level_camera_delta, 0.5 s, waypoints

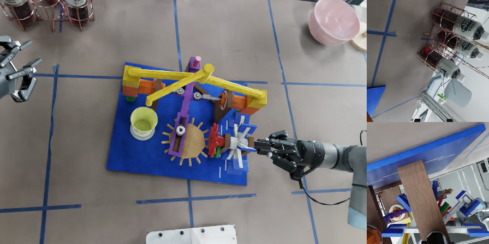R 380 725 209, -100 0 9, -8 -34 -94, 29. L -210 567 338, 31 49 82, -42 -70 58, 35. Camera 850, 19 92 34, 98 -20 0

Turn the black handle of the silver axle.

R500499500375500511471 L500500500500500500501
